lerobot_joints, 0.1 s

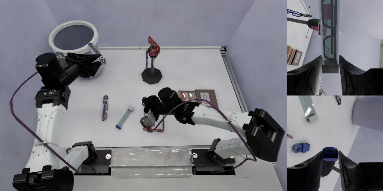R joints 53 81 44 3 -16 -87, 238 33 146, 26 79 -55, 38 44 81, 28. L joints 7 59 60 -16 32 -88, 329 225 373, 88 -44 -21, 23 0 97, 30. Camera -112 42 851, 49 0 -87, -1 -100 0
{"right_j1.pos": 53.2, "right_j2.pos": 80.5, "right_j3.pos": 44.0, "right_j4.pos": 3.1, "right_j5.pos": -15.7, "right_j6.pos": -87.2, "right_grip.pos": 33, "left_j1.pos": 6.5, "left_j2.pos": 58.7, "left_j3.pos": 60.0, "left_j4.pos": -15.8, "left_j5.pos": 32.4, "left_j6.pos": -87.6, "left_grip.pos": 35}

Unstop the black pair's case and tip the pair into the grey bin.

{"right_j1.pos": 53.1, "right_j2.pos": 82.6, "right_j3.pos": 49.3, "right_j4.pos": -5.8, "right_j5.pos": -11.9, "right_j6.pos": -87.4, "right_grip.pos": 0, "left_j1.pos": 9.7, "left_j2.pos": 58.0, "left_j3.pos": 67.7, "left_j4.pos": -27.5, "left_j5.pos": 28.9, "left_j6.pos": -85.5, "left_grip.pos": 0}
